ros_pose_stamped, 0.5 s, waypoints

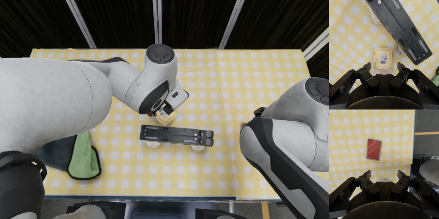R 322 -305 177, -1 0 -100, -100 2 1, 85. L 443 9 108, 0 0 -100, -74 67 0, 85. Camera 128 -24 841, 38 3 -92, 7 -100 -1
right_pose: {position: {x: 0.3223, y: -0.3050, z: 0.1767}, orientation: {x: 0.699, y: -0.715, z: -0.002, w: 0.003}}
right_gripper: {position: 0.0849}
left_pose: {position: {x: 0.4425, y: 0.0092, z: 0.1082}, orientation: {x: -0.407, y: 0.914, z: -0.001, w: 0.000}}
left_gripper: {position: 0.0850}

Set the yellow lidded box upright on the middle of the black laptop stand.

right_pose: {position: {x: 0.3217, y: -0.3046, z: 0.1779}, orientation: {x: 0.699, y: -0.715, z: -0.002, w: 0.003}}
right_gripper: {position: 0.0845}
left_pose: {position: {x: 0.4431, y: 0.0075, z: 0.0866}, orientation: {x: -0.408, y: 0.913, z: -0.001, w: 0.001}}
